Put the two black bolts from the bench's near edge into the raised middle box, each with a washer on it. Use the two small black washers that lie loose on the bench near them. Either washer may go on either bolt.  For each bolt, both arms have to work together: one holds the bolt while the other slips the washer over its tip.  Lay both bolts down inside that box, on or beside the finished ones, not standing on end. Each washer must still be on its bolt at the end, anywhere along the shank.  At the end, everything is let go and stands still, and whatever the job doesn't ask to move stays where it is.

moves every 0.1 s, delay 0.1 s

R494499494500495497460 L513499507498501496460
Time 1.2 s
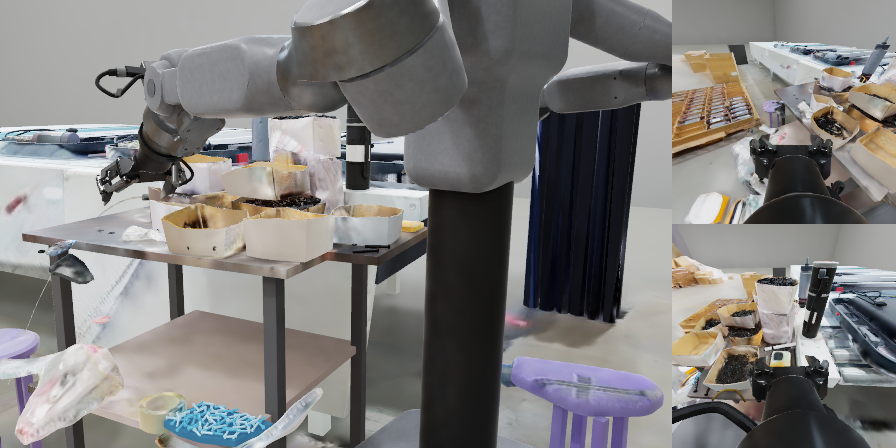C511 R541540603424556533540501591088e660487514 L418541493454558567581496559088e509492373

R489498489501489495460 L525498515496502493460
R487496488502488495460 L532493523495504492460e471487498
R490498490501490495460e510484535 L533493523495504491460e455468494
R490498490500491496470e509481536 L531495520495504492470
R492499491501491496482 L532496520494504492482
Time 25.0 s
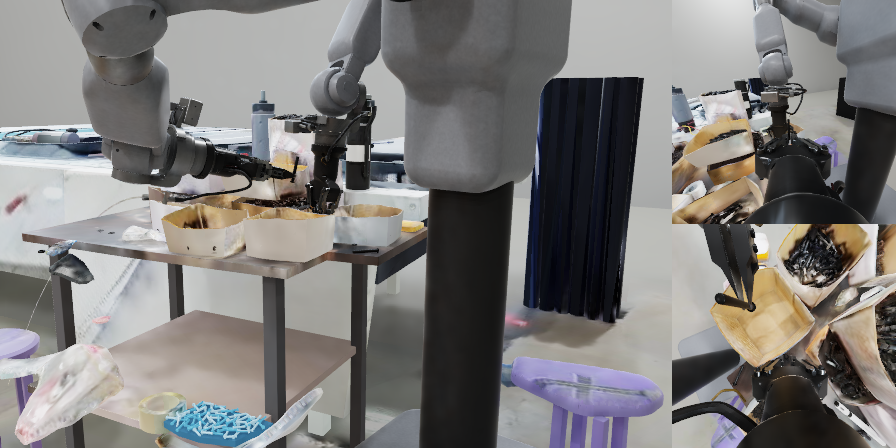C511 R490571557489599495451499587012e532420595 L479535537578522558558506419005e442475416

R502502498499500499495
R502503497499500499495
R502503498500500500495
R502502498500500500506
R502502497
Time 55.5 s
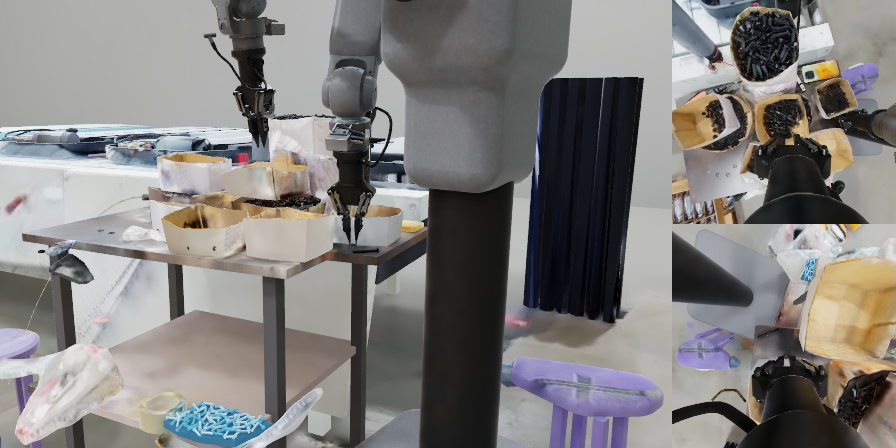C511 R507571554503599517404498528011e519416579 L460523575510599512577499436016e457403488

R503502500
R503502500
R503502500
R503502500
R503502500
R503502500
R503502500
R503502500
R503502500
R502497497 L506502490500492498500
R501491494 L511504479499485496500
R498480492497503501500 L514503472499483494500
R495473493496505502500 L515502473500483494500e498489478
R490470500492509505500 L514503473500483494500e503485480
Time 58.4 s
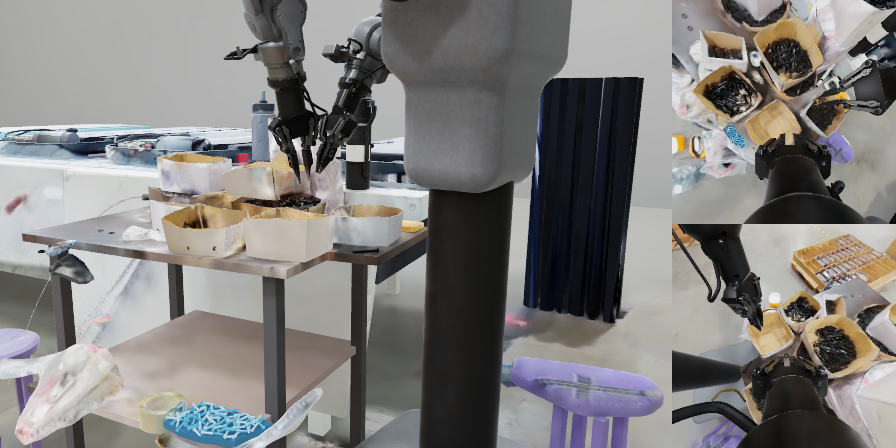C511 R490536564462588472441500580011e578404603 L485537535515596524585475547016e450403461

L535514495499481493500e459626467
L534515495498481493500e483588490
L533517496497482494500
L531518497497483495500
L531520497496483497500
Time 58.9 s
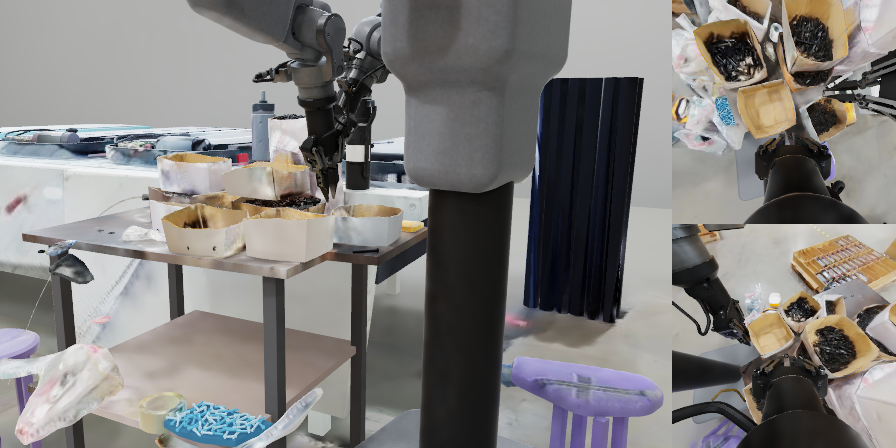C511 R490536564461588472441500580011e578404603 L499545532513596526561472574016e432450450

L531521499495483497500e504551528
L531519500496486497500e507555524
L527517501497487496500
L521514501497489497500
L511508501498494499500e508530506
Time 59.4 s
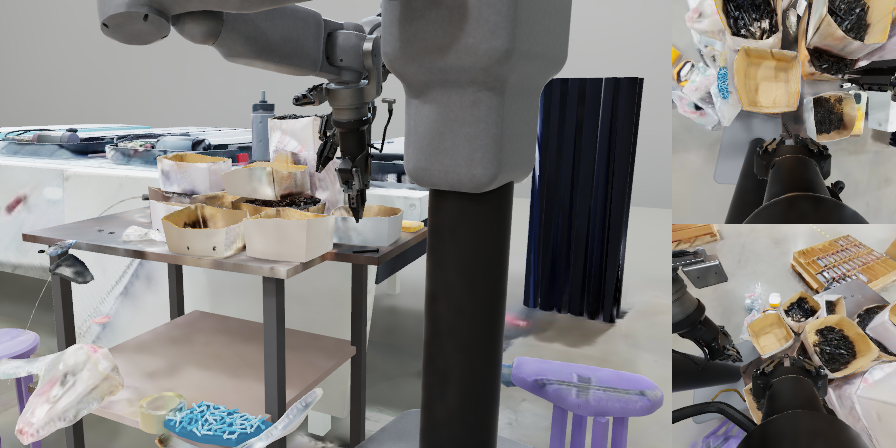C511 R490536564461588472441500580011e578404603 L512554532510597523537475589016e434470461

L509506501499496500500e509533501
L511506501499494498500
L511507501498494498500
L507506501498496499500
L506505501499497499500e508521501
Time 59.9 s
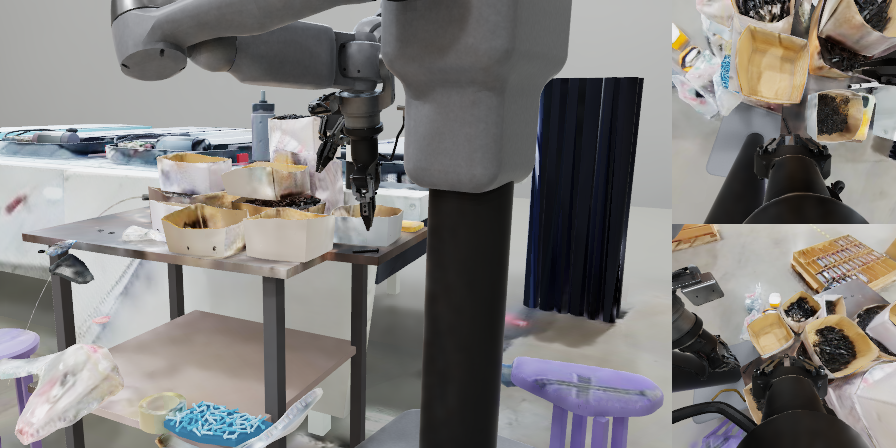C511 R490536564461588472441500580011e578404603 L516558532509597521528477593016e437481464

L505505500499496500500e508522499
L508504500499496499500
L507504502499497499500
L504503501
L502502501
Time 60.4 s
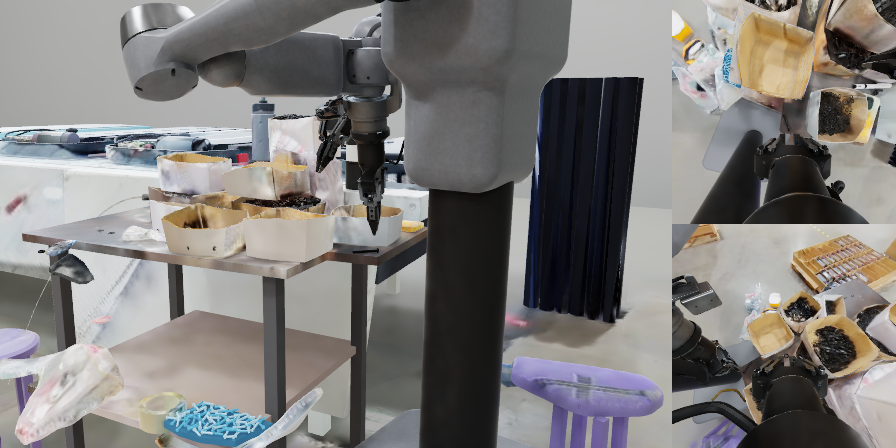C511 R490536564461588472441500580011e578404603 L519560532508598520523478595016e440487465

Le502506499
Le502505498
hold
hold
hold
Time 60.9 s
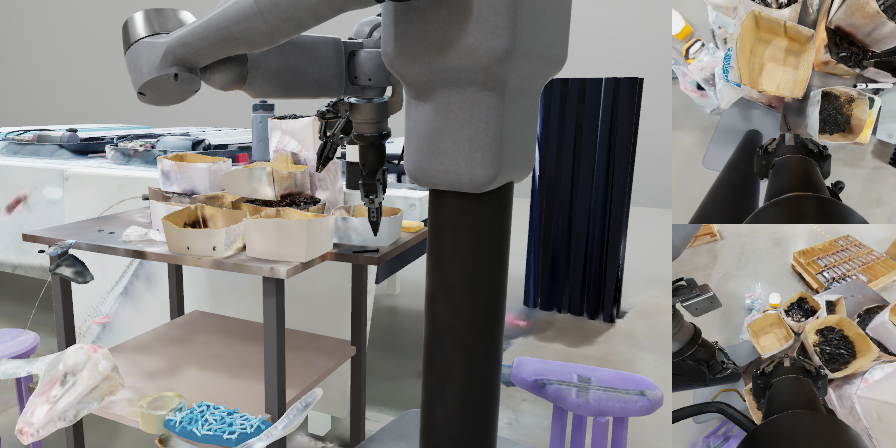C511 R490536564461588472441500580011e578404603 L519560532508598520522479595016e440489465

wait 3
L498508502500498500500
L496514504500496500500
L496517503500496500500
L497514501
L497512500499498500500
L496510501e504510494
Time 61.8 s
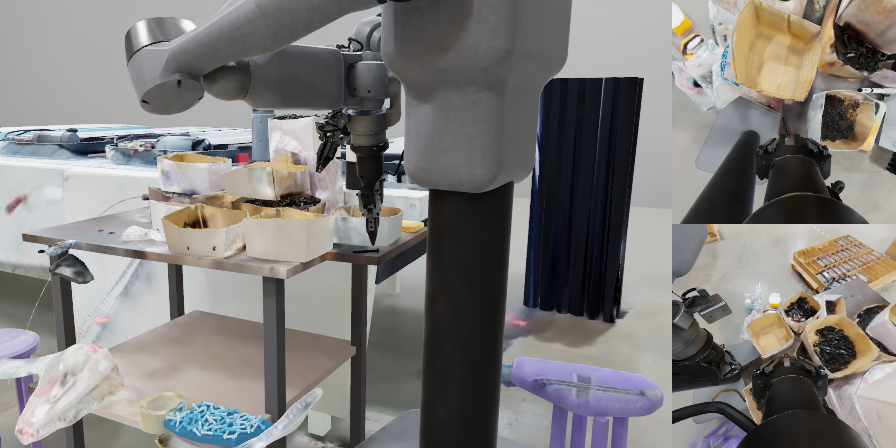C511 R490536564461588472441500580011e578404603 L518566534508598521518478596016e441492464

L498506500e504509495
L500505499
L499506500
L498505500
L499506499
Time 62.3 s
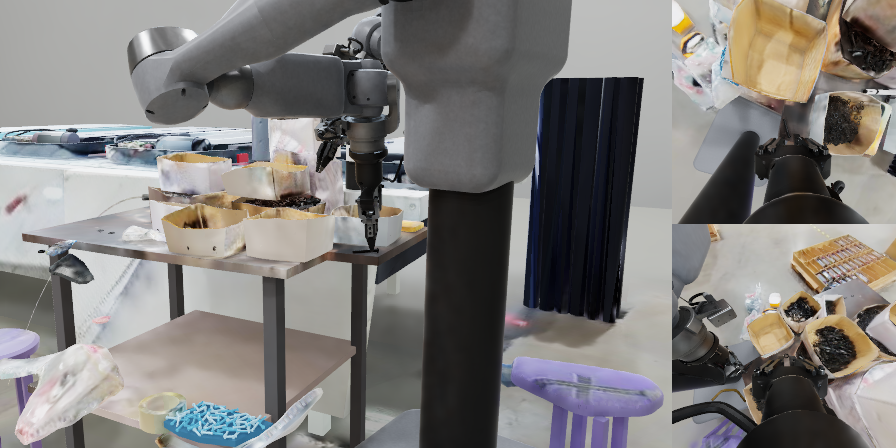C511 R490536564461588472441500580011e578404603 L518569535508598520517479596016e443494463

L499507499
L499505498
L499503498
L499503498
L499503498
L499503498
L499503498
L499503498
L499503498
L499503498
L499503498
L499503498
L499503498
L499503498
R500499499501500499500 L499503498500499500484
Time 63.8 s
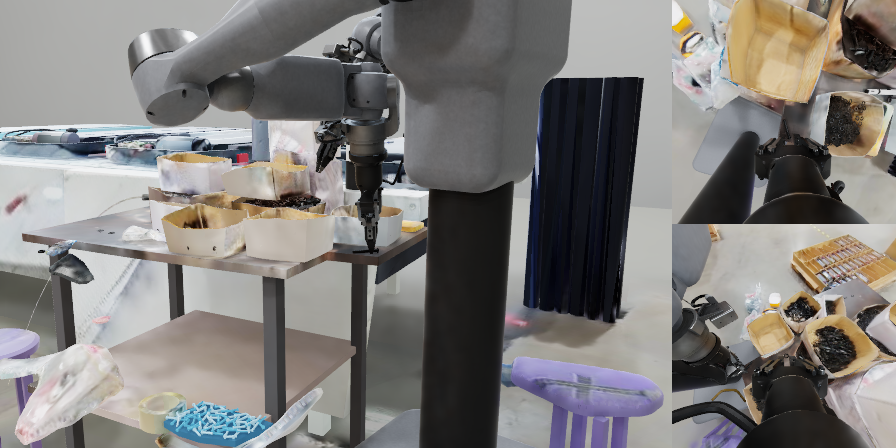C511 R490536564461588472441500580011e578404603 L518570535508598521517478596016e443495463

R500498498502499498500 L499503498500499500484
R500497497503498498500 L499503498499499500491
R500497497503497498500 L498502498499500500495
R501497497503497497500 L498492497499500500495
R500497497503498497500 L498483496500500501495
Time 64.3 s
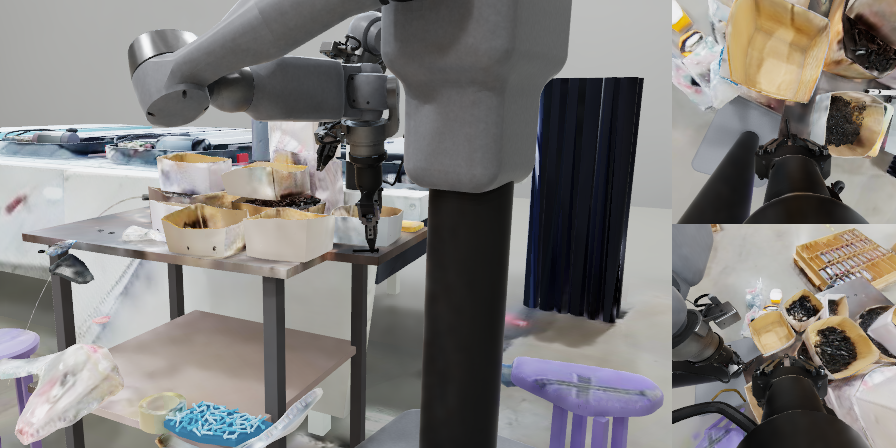C511 R491535563465590474438499579011e576401602 L518570534508598520517479596006e443495462

R499497498503498498500 L495470499502502501495
R500498498502498498500 L494464499503504501495
L493470500504504501495
R499498499502498499500 L491474500506509502495
R499497499503498498500 L487474500508514503495
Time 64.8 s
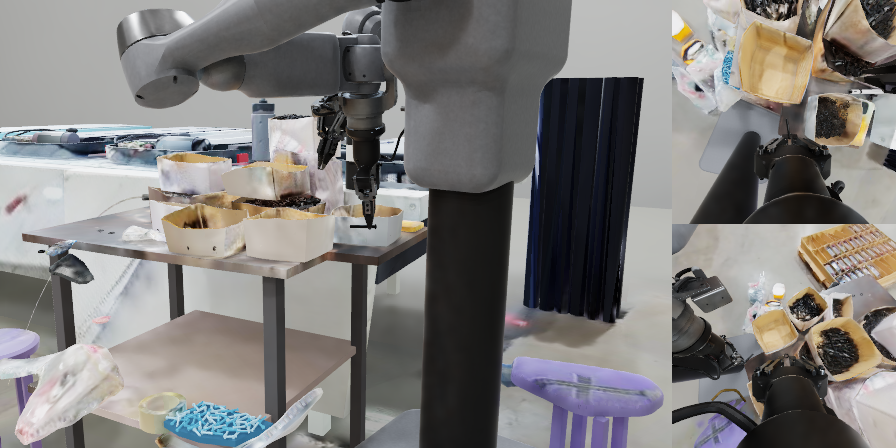C511 R491534561470592476436499577011e573399599 L516557533508597523523476594006e440488461

R499497498503498498500 L485475501510516503495
R499497498503498498500 L485480501510516503495
R500497498503498497500 L485486501509515503495
R499497498503497497500 L485488502509515503495
R499497499503497498500e488488487 L485491501510515503495
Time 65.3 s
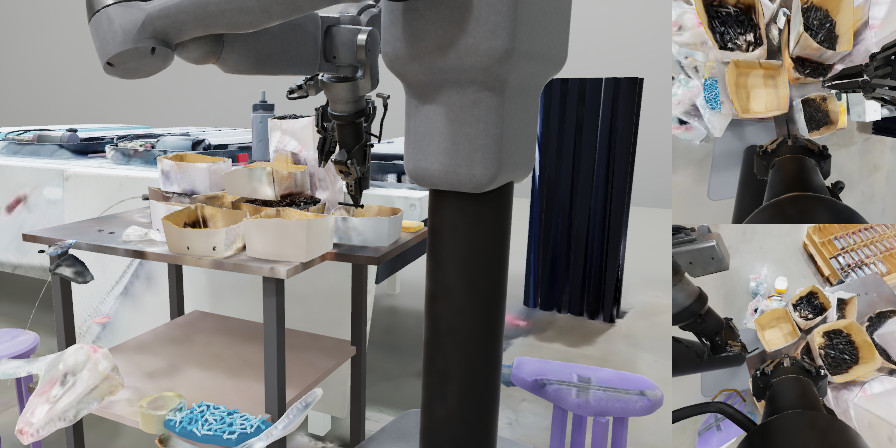C511 R492533560475594479433499574011e569396596 L509548534512593535550463578006e436479446

R499497499503498498500e488487485 L486493500511514504495
R500497499503498498500 L488495498510514504495
R500497499503498498500 L490495499510514504495
R500497498503498498500 L489495500511513504495
R499497498502498498500e488488484 L490496498511513504495e511493460
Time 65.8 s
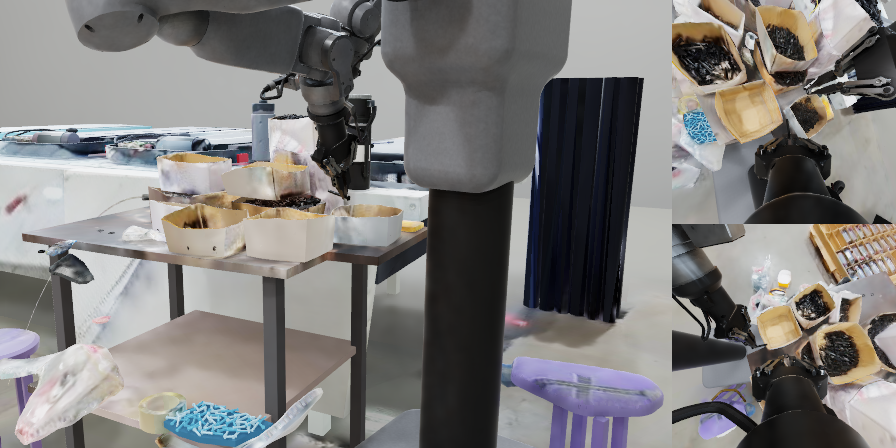C511 R492532559479596483430498571011e564391591 L503544535518585550571454553006e437473428

R499497497502498498500e486487481 L490497497511513504495e513494462
R499497499504498497500 L490497499511513504495
R499497498503498497500 L489497499511513504495
R498496497503498498500 L489498498511513504495
R498497498503498498500 L489499498511512504495
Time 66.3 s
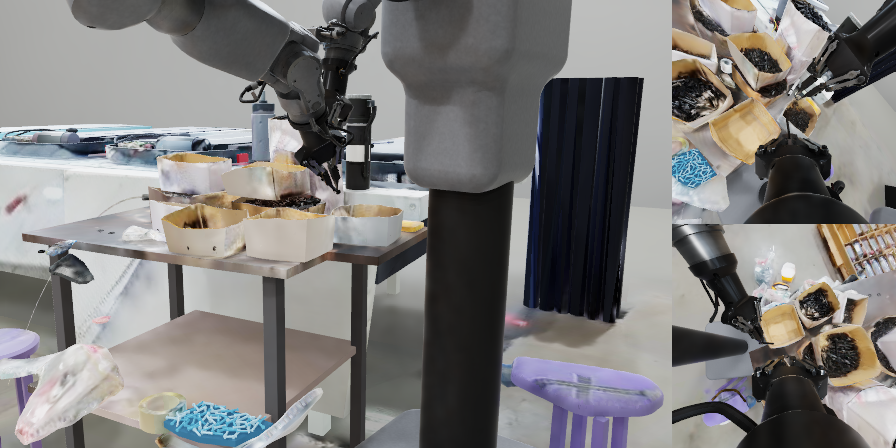C511 R492530557484598486427498569011e559387584 L499541536526574562585452521006e442469411

R499497497503497498500 L489499498511512504495
R499497498503498498500 L490500498511512504495
R499497497503498498500 L489500498511512504495
R498496497502498498500 L490500499511512504495
R498496497502497498500 L489500499512512504495
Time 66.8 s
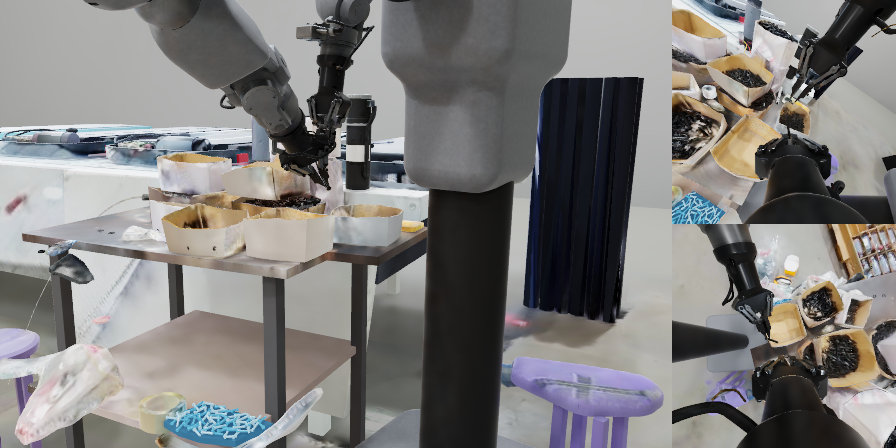C511 R492529556489599490424498566011e556385580 L495539537537562569590457489006e446465403

R497496497503498498500e491494486 L489500499512512504495
R497497495503498498500e490494486 L488501499511512504495
R497496495503497498500 L489500499512512504495
R498496496503498498500 L490500500513512504495
R497496496503498498500 L491501500512512504495
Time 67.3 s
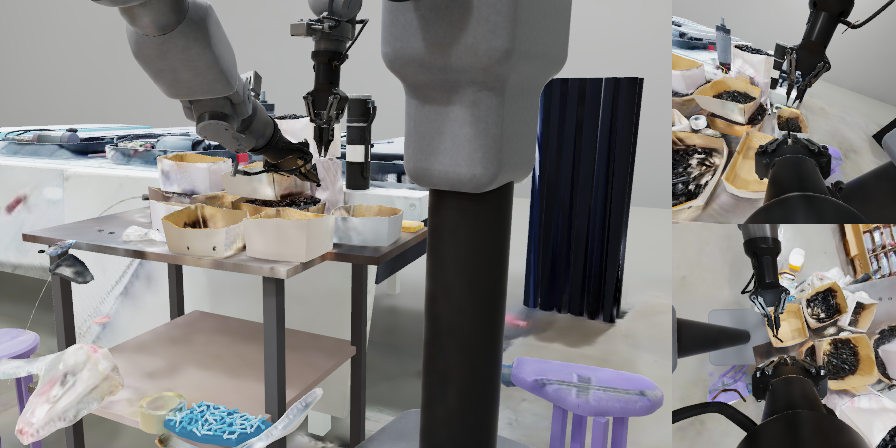C511 R492527553493600494422499562011e552382574 L490538537550548572586470460006e447465402

R497497495503498497500 L492500500512512504495
R495496493503498498500 L491500500512512504495
R493495491503497498500 L491500500512512504495
R493495490502498498500 L491500501513512504495
R492495491 L490499501513512504495
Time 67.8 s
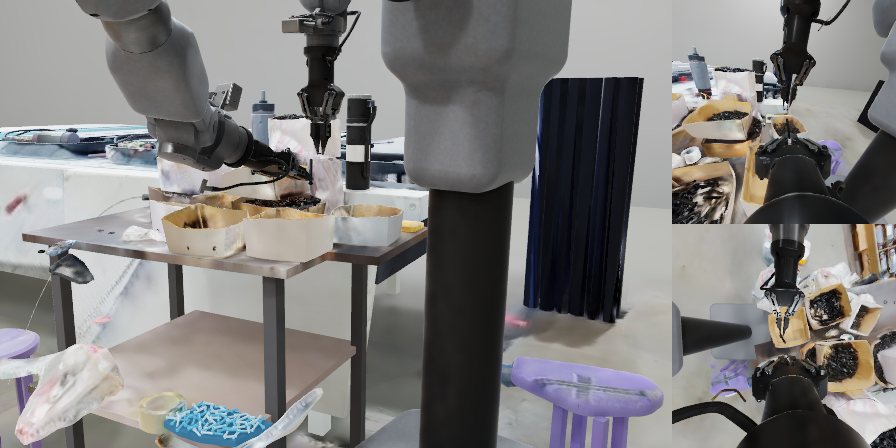C511 R491525550498600498419500559011e548381569 L487537538564535569576488436006e445468406

R492496492 L491500501512511504495
R493498493 L491500502510509503495e497513512
R494498494 L494501501508507503495e498512510
R497499497 L495500501504504502495
R497499497 L497500500504504501495
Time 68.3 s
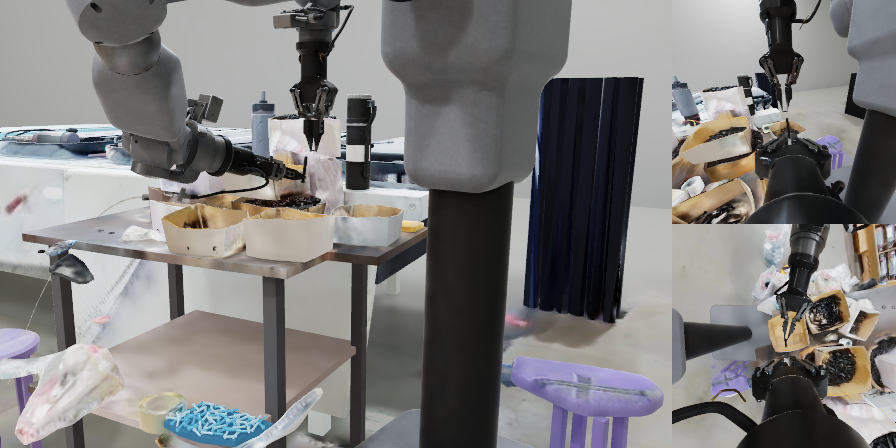C511 R488524547498600499419500559011e546381566 L484536538573527563564505423006e442473412

R496499495 L497498501506506502495
R495499494 L495498501507507502495
R496499495 L495499501506506502495
R497500498 L496500501503502501495
hold
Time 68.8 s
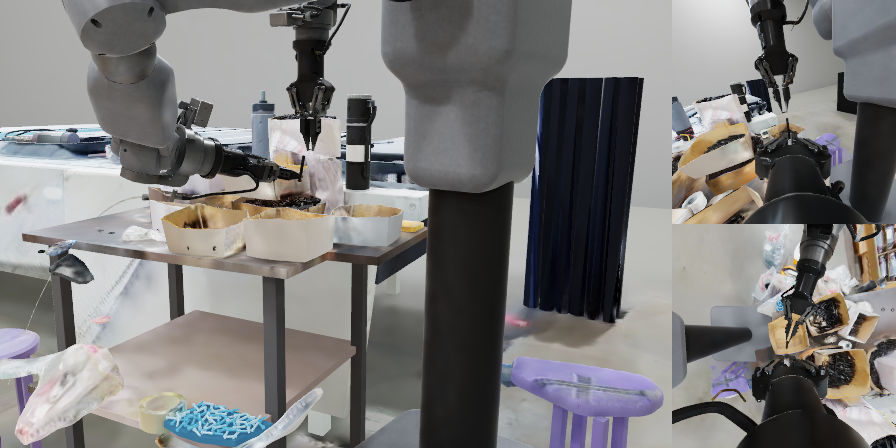C511 R486523545498600499419499559011e545381565 L482535539578523558556514419006e441475417

hold
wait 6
R496500495
R493500491
R492500490
R494500494
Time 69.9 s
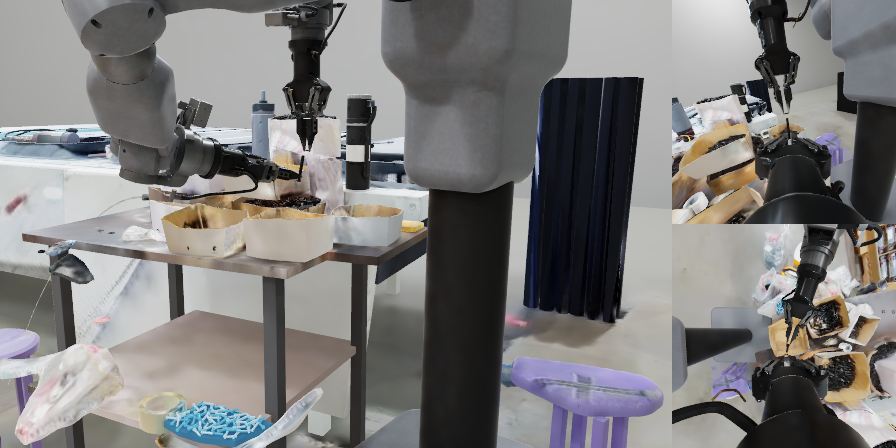C511 R485523542499600499419500559011e543381564 L482535539578523558556514419006e441475417

R496503498
R498505500
R499505500
R499504500
R498504500
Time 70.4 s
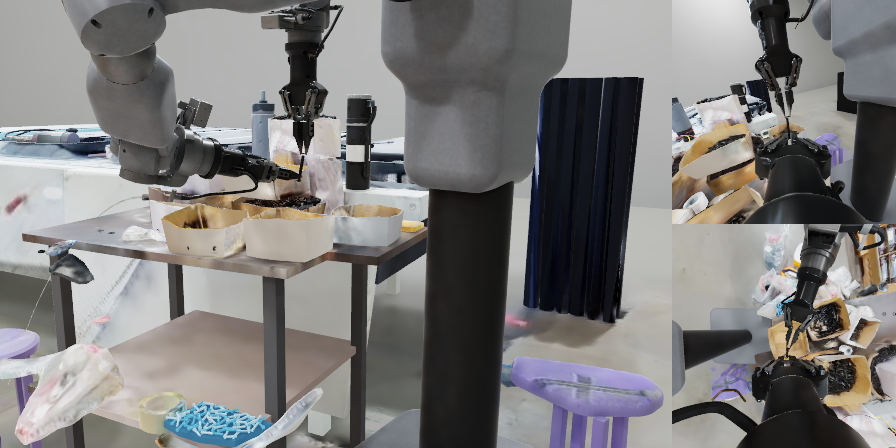C511 R483525541499600499419500559011e541382563 L482535539578523558556514419005e441475417

R498504500
R498505500e496505506
R499505500e496506507
R499502500
hold
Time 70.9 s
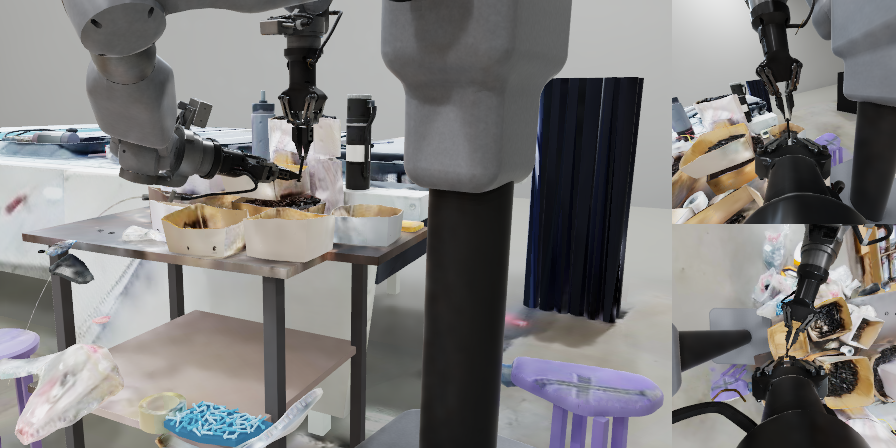C511 R483527541499600499419500559011e539384565 L482536538578523558556514419005e441475417

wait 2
R499502500
R499504500
R499505500
R499506500
R499504500
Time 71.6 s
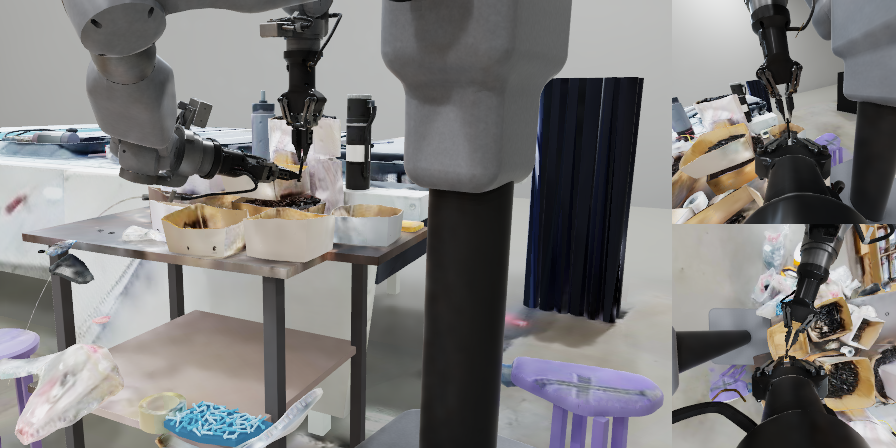C511 R483528541498600499419500559011e538385565 L482535538578523558556514419005e441475417

hold
hold
hold
R500500500500499500514
R501499501500499500507
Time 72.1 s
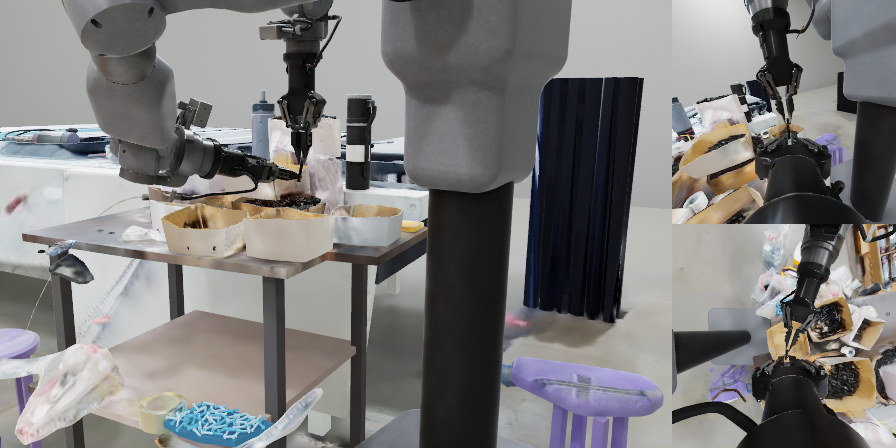C511 R482529541498600499419500559012e538385566 L482535538578523558556514419005e441475417

R510493508
R519488516
R527490521 L493495507495498503495
R530493522 L486490514490495506495
R526496518 L485486515492495506495e499491498
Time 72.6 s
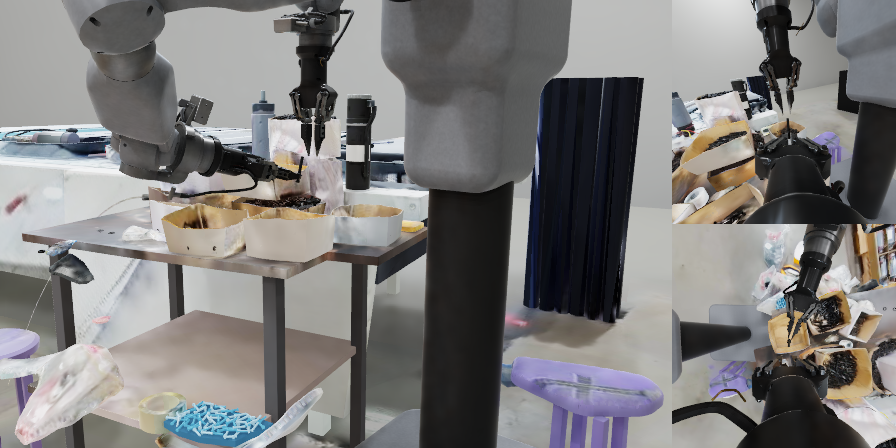C511 R489525547498600499419499558018e546382568 L481535540576528558558511419005e441474417

R520497513 L484486516490495507495e498491501
R517499511 L481487519486493508495
R518499512 L479484525486493511495
R519499513 L481486526486494511495
R520498514e517494499 L482489526486494511495
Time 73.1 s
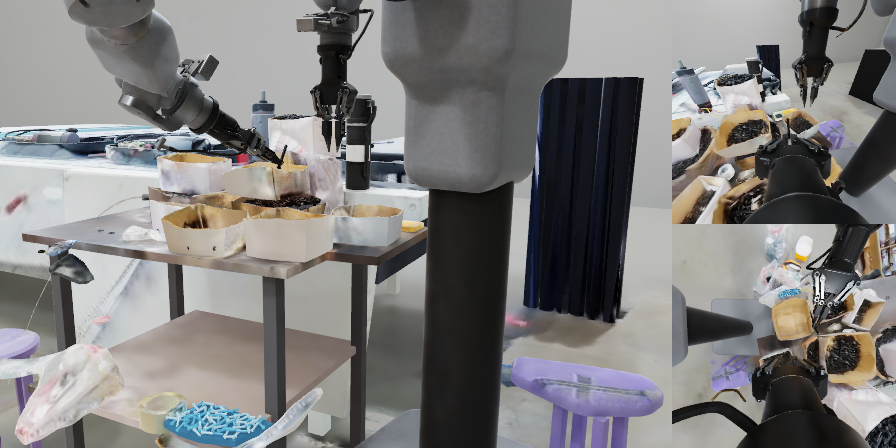C511 R498524555498600499419499558018e556380572 L471530550564552557567500425005e438467421

R520498514e517493498 L481491526487493512495
R521498515 L481492527487494512495e489488535
R521499514 L482494526486494512495e490486541
R513499507 L481495529486494512495
R506500501 L480498529486494512495
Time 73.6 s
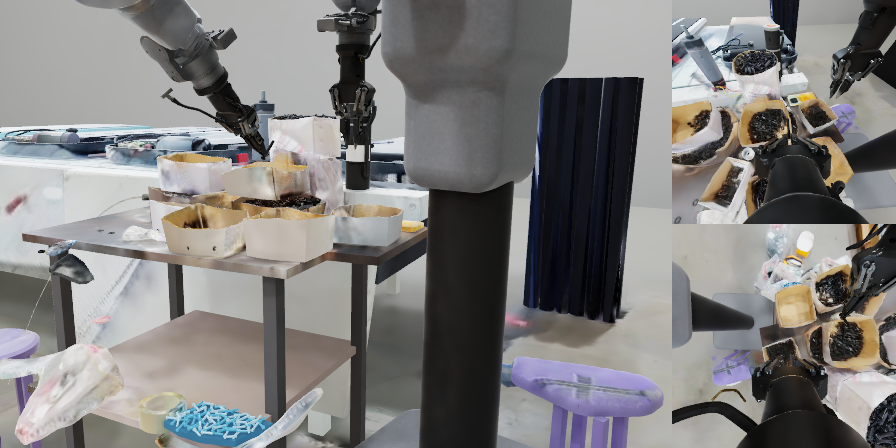C511 R507523562498600499419499558018e564378573 L462527562544577546575496434005e433459438

R502500499 L481504527486494513495
Re498497493 L482507526486495513495e506425564
Re498497493 L480513523485496515495
R502500501 L475517522484496517496
L484511512490498510496e524456549
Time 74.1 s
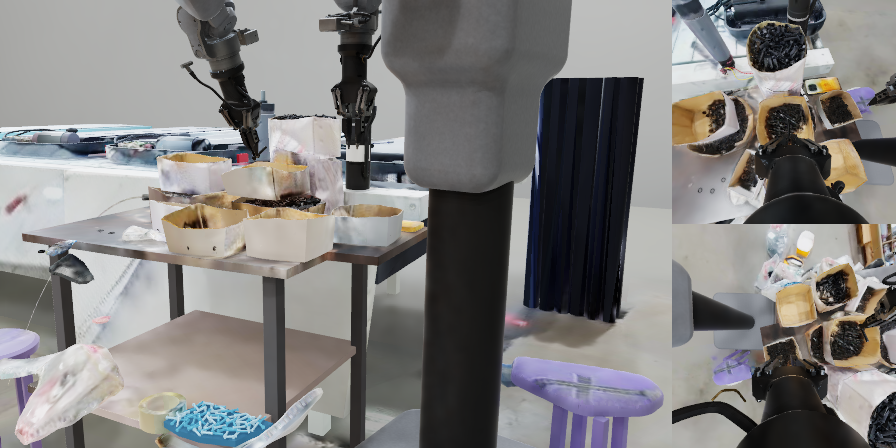C511 R507523562498600499419499558018e564377571 L457530576523593528581497442005e435435468

L489513506495501508496
L490519502496501506496
L501521503495502504496e513493526
L500517502496502503496e514490524
L495512501497502504496
